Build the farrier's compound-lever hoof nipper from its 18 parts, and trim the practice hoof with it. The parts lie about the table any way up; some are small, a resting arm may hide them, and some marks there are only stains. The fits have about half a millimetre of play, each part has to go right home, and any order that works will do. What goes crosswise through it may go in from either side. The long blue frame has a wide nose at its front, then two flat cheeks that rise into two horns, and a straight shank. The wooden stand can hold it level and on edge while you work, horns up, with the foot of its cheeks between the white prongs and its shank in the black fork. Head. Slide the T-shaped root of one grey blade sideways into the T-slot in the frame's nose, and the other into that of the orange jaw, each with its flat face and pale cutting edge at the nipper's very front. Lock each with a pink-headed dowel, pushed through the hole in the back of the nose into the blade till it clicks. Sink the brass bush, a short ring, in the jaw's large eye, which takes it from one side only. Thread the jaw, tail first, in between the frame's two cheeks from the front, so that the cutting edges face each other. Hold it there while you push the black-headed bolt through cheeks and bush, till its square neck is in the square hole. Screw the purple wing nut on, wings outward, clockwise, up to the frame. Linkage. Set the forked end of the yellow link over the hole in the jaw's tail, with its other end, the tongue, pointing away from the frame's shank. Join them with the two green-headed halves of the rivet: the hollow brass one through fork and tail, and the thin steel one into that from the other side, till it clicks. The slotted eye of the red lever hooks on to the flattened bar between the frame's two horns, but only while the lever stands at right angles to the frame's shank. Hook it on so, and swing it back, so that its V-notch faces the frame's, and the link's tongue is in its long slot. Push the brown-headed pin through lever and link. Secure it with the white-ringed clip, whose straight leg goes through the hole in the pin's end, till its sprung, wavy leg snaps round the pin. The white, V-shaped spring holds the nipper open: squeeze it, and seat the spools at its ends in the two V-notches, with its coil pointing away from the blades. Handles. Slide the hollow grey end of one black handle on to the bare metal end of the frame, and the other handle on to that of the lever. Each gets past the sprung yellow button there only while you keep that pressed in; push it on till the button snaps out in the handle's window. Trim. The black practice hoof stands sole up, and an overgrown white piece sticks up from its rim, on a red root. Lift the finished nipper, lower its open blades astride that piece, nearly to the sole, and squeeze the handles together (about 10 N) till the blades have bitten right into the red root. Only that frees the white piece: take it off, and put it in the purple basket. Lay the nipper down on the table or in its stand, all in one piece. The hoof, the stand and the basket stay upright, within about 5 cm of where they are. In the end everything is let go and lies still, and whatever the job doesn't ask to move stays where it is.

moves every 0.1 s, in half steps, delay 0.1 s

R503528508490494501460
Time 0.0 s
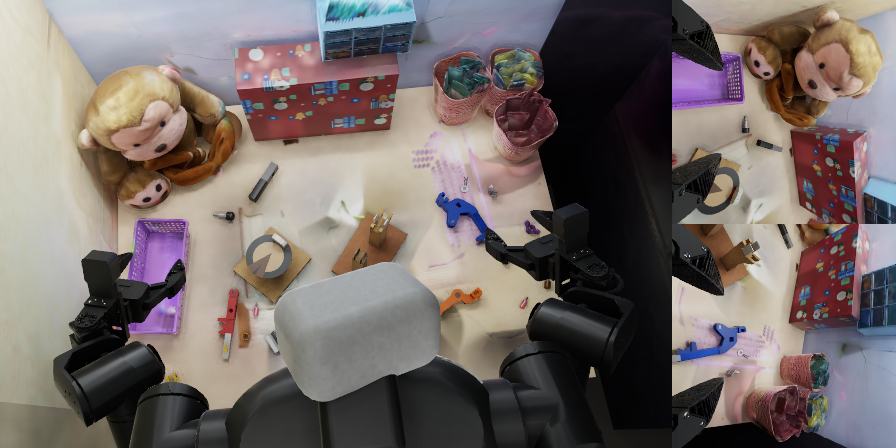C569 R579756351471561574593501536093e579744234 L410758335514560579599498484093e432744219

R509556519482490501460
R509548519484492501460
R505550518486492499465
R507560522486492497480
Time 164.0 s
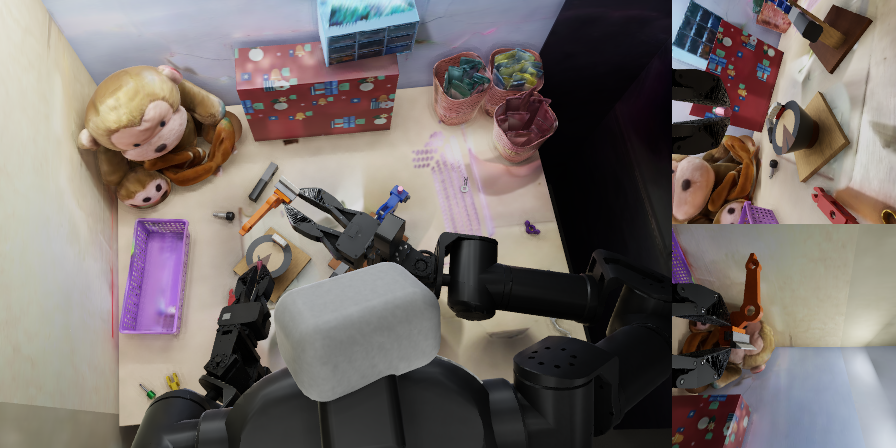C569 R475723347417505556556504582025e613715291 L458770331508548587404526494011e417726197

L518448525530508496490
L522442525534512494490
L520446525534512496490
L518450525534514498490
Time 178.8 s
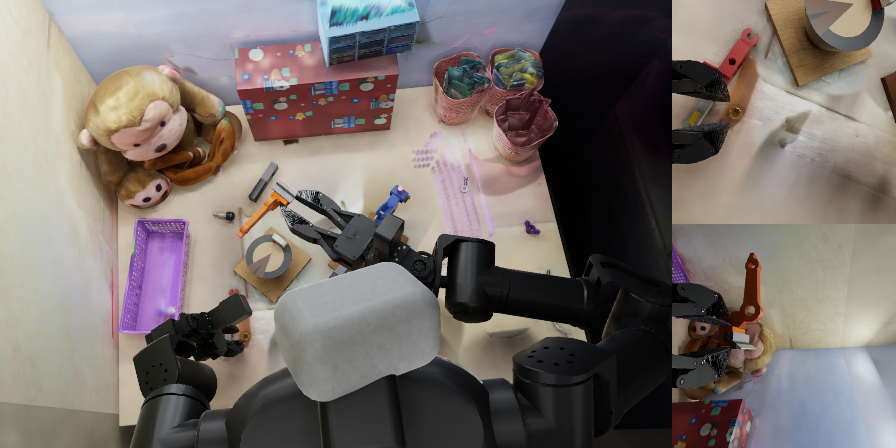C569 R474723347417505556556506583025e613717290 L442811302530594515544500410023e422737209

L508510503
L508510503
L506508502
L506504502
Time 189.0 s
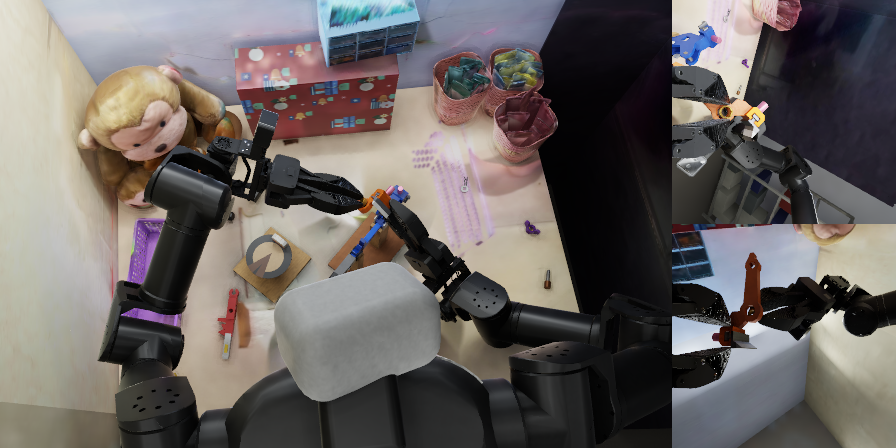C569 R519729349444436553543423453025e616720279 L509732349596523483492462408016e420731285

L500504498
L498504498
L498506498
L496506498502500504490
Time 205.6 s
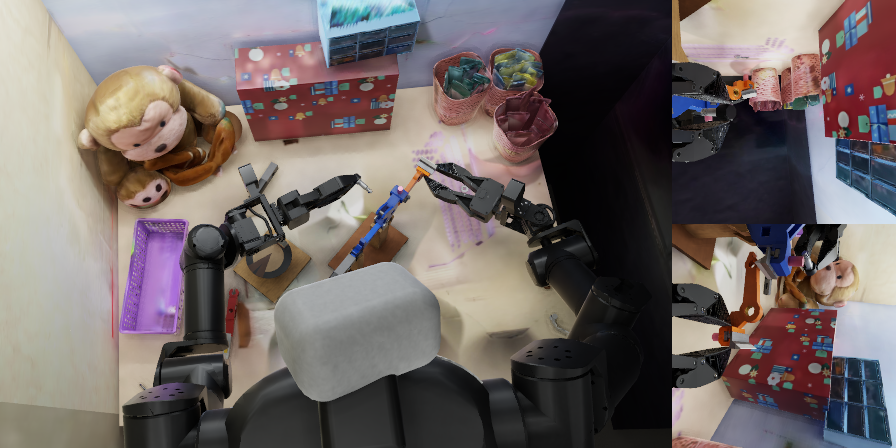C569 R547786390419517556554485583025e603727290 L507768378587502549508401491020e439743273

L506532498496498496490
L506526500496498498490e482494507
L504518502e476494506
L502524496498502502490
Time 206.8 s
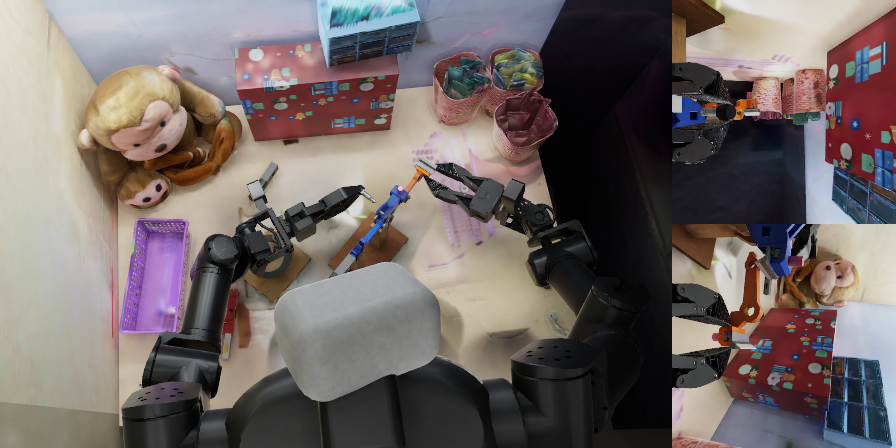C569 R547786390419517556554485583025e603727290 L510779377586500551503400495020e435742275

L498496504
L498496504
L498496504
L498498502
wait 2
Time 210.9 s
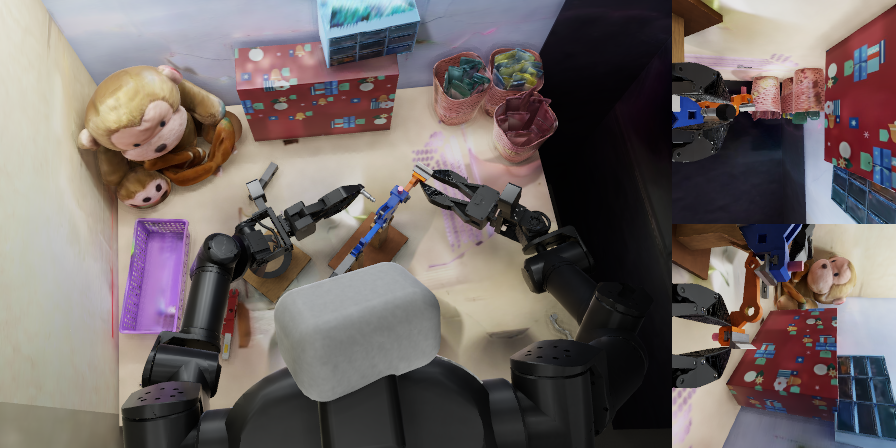C569 R545788387419517557556493582025e604727287 L509779377586500551503400495020e435741276

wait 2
R498504496498500502490
R494506494496500504490
R493506492494500504490
R491506491494500504490
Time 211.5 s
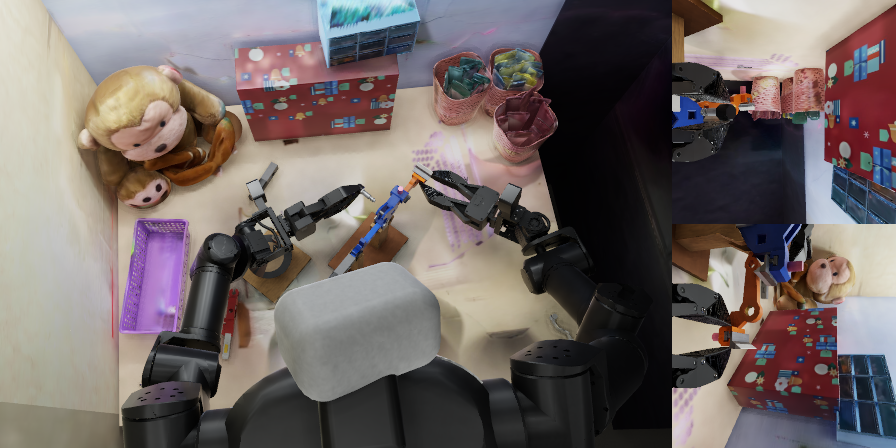C569 R544788387419517557557495582025e604727287 L509779377586500551503400495020e435741276

R495504492496500504490
R495506492496500504490
R493506490494500506490
R493506490494500506490
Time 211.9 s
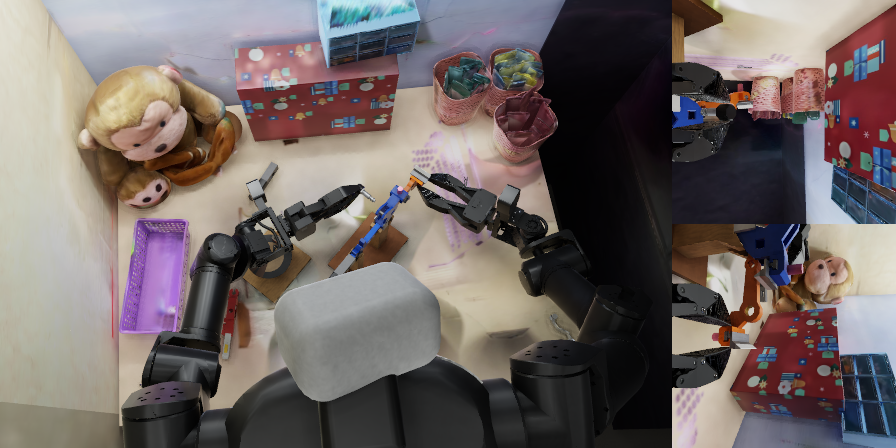C569 R543789385419517556557499582025e605727286 L509779377586500551503400495020e435741276

R493506492494498504490
R493504492494498504490
R493504492494500506490
R495504492494500506490
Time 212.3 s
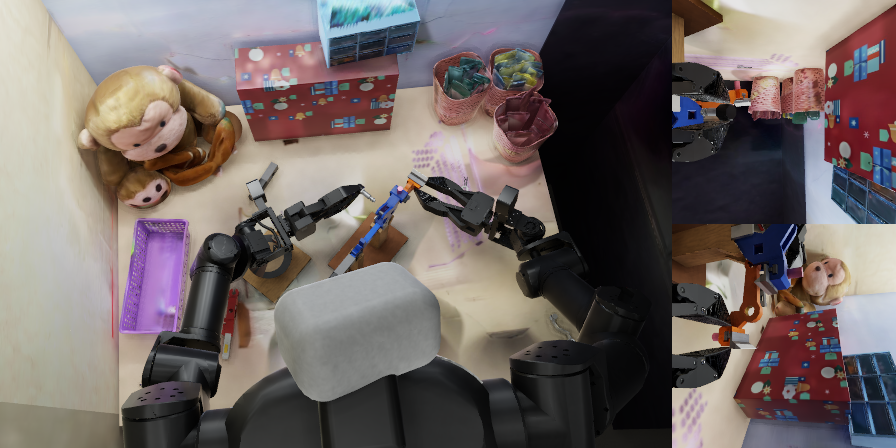C569 R542790384418516555557505582025e605728285 L509779377586500551503400495020e435741276

R495504492494500506490
R493502492496500506490
R493504490494500504490
R493504490494498504490
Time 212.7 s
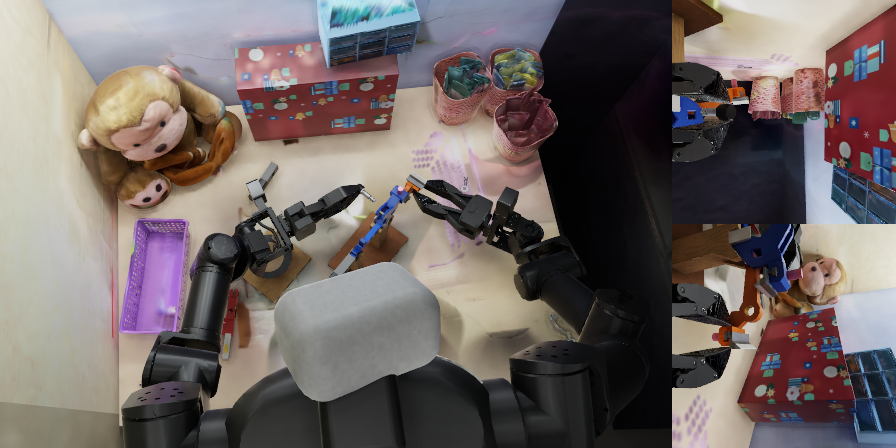C569 R540791382418516555557510582024e605728285 L509779377586500551503400495020e435741276

R495504492494500506490
R495506492494500506490
R493506492494500506490
R491504489494498504490
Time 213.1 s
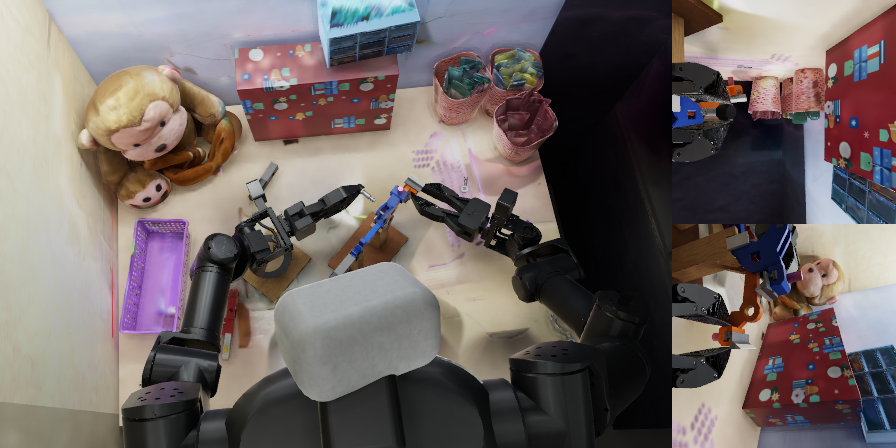C569 R539792381417515554556516581024e605728284 L509779377586500551503400495020e435741276

R494502494
R498500496
hold
hold
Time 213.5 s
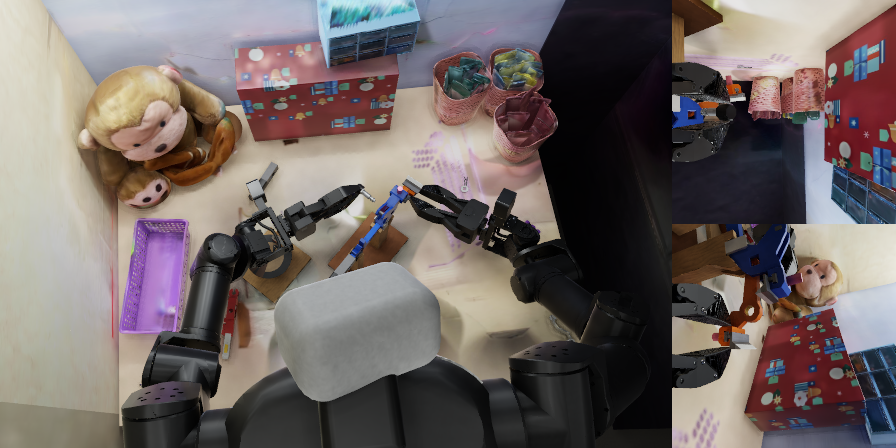C569 R538792380417515554556518581024e605728284 L509779377586500551503400495020e435741276

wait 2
R496504496498500502490
R495504492494498504490
R493506490492498503490
R491504489494498504490
R491502487496498504490
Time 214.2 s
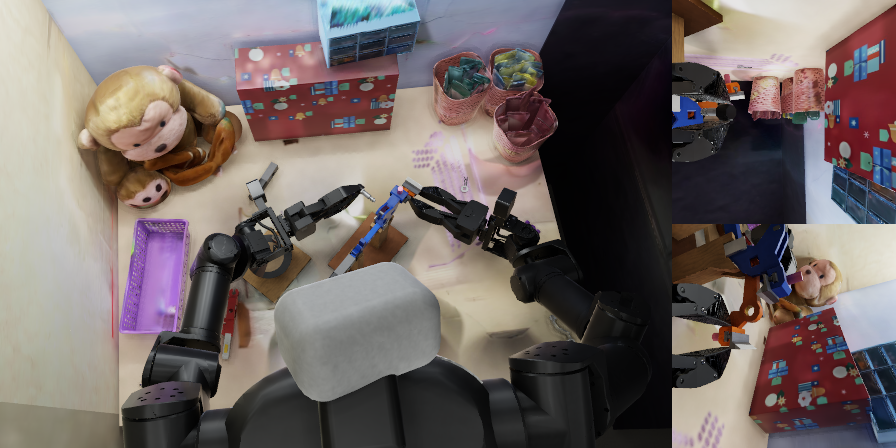C569 R538792379417516553555522580024e606728283 L509779377586500551503400495020e435741276

R489502485494498506490
R489502485494498506490
R500500500500500500490
R500500500500500500490
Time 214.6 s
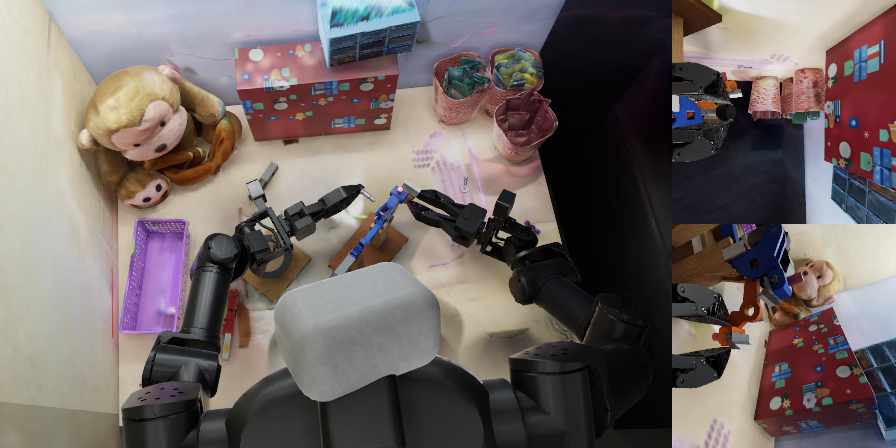C569 R537793378416515552555527579024e606728283 L509779377586500551503400495020e435741276

hold
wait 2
R496500496
R492498493498498502490
R491498491
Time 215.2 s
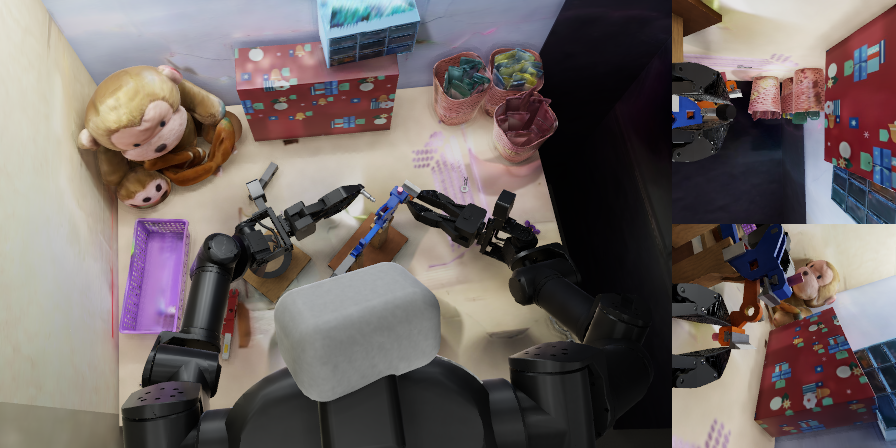C569 R537793377416515552555527579024e606728283 L509779377586500551503400495020e435741276

R492496493
R493496492
R491496489
R489498487
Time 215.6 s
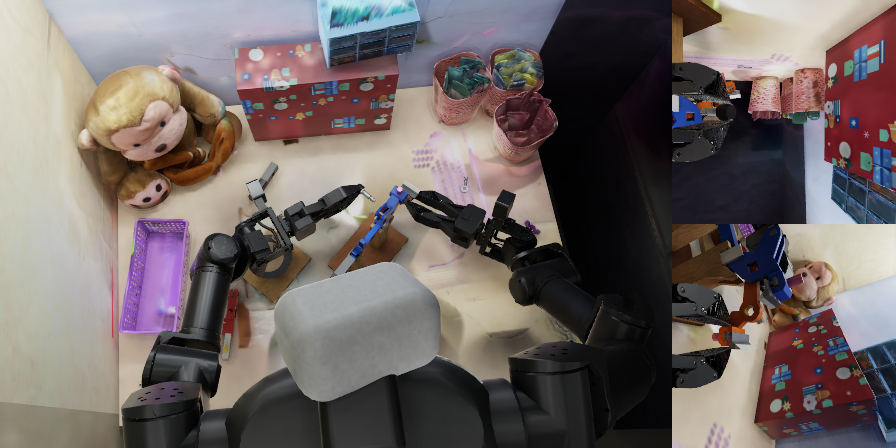C569 R536792377416515552554528579024e607728282 L509779377586500551503400495020e435741276

R491498489
R493498490
R491498489
R489498487
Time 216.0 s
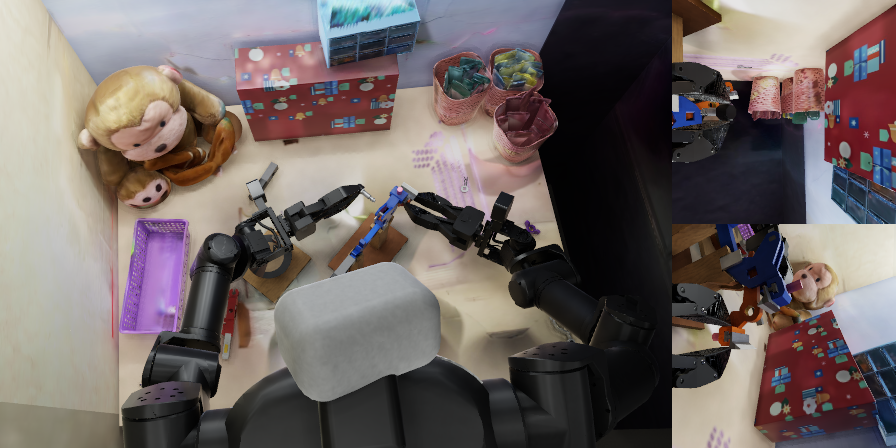C569 R535792375416515552554528579024e608727281 L509779377586500551503400495021e435741276

R491498489
R495496492
R493496492502498498490
R491494489504498496490
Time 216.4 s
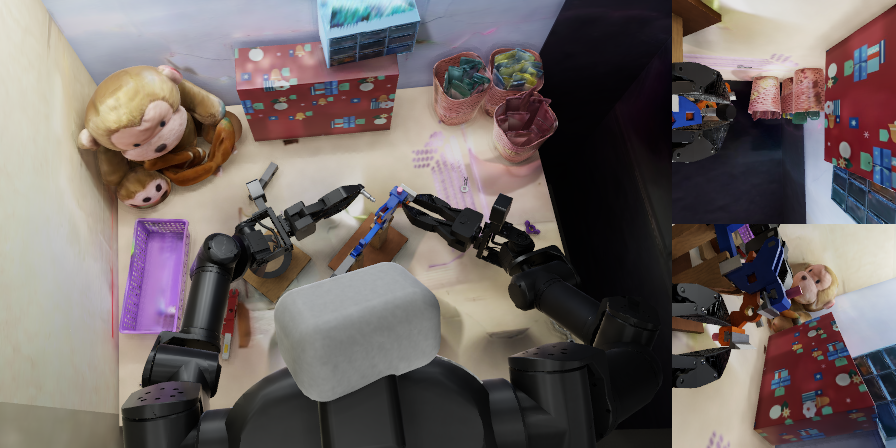C569 R534791374416515552554528579024e609726281 L509779377586500551503400495021e435741276

R491496489
R491496489502498498490
R493496490504498498490
R491494489506498496490
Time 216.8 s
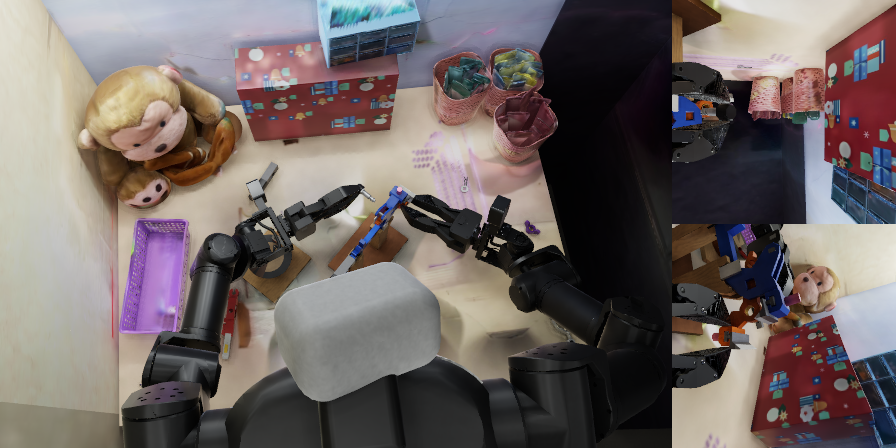C569 R533790373416516552555525580024e610726280 L509779377586500551503400495021e435741276

R493498490
R495500492
R496500494
R496500496
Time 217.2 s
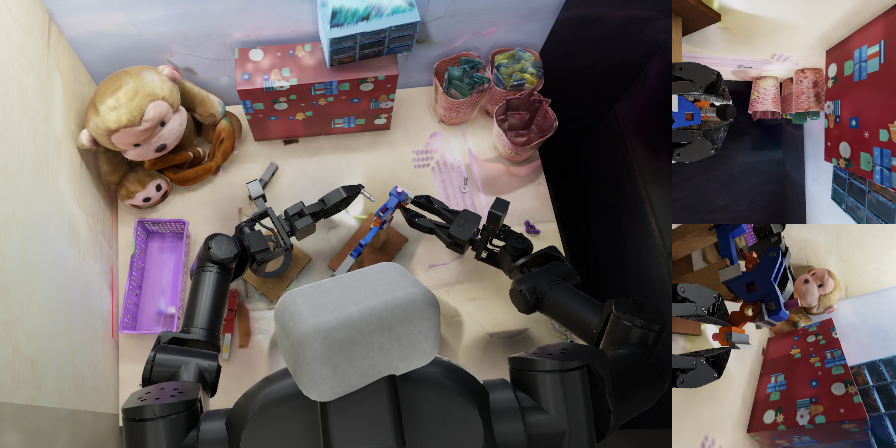C569 R533789372416516552555522581024e611725280 L509779377586500551503400495021e435741276

R496500496
R496502496
R496502496
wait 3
R498504500496498500490
R496506500494498502490
R494500498498498500490
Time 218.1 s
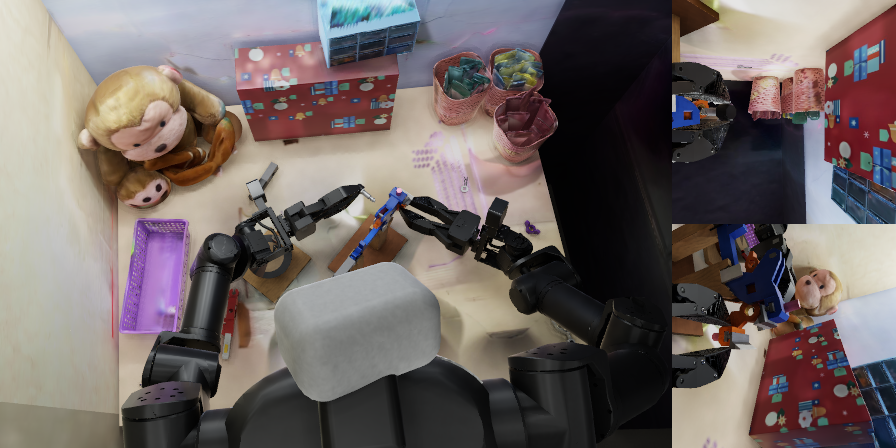C569 R532790372416516551554523581024e611725280 L509779377586500551503400495021e435741276

R496496498502500498490
R494494496504500496490
R498492500
R498492500504500498490
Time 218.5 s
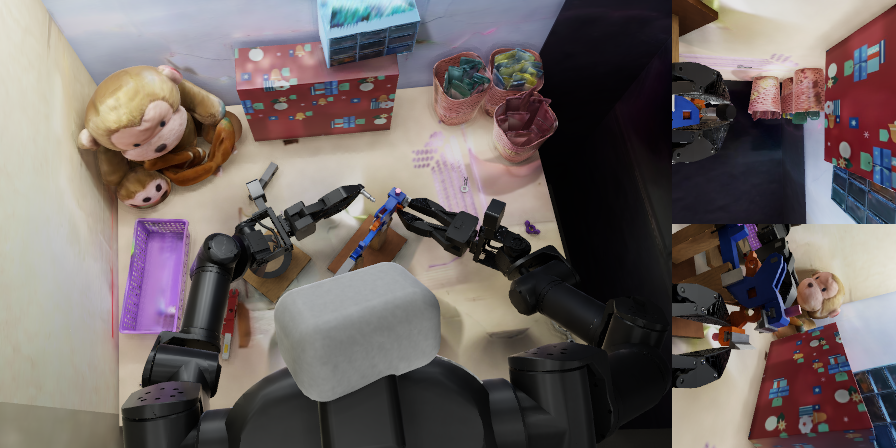C569 R531790370416517551553522582024e612725280 L509779377586500551503400495021e435741276

R498490500506500496490
R496490498506502496490
R496490496506502496490
R496490496506500494490
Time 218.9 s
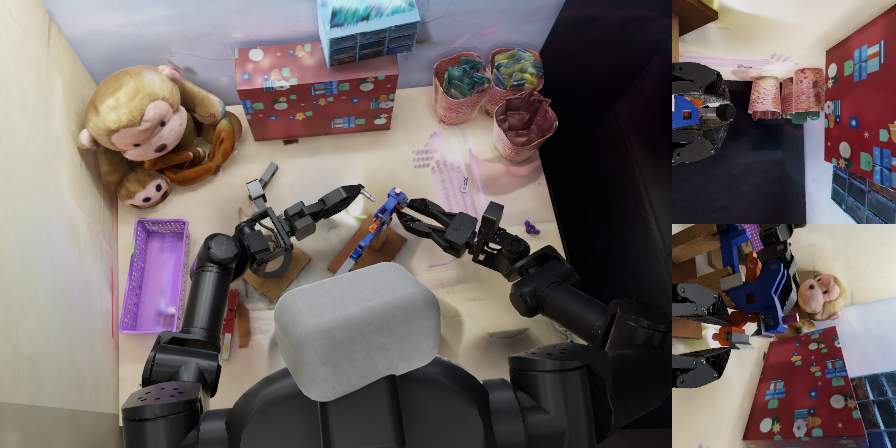C569 R530788369416517551554517583024e613724279 L509779377586500551503400495021e435741276

R500500500500500500490
R500500500500500500490
hold
R502498504
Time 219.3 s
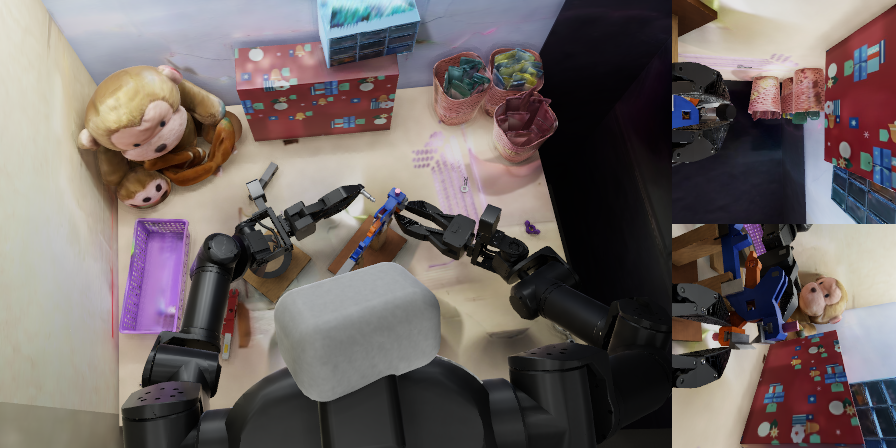C569 R529788368416518551553515583024e613723279 L509779377586500551503400495021e435741276

R504498506
R504494506504502498490
R504490504508504495490
R504486504508504495490
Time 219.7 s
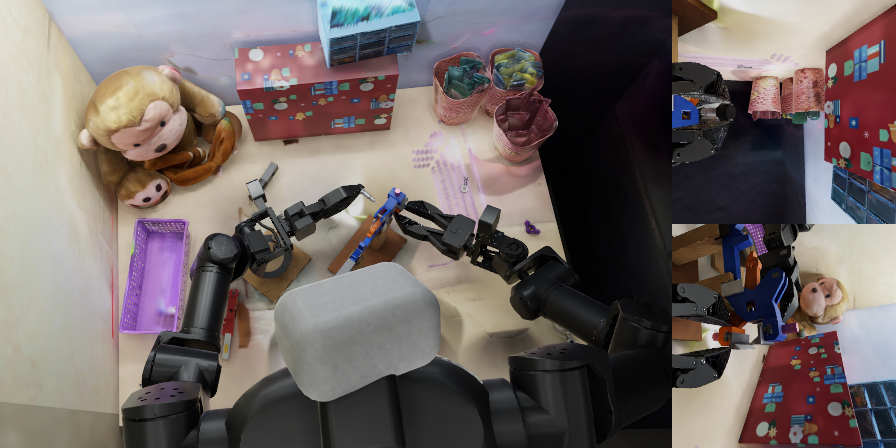C569 R529788368416518552554512583024e614723279 L509779377586500551503400495021e435741276

R504486504508502497490
R504490506
R504496506
R506498506
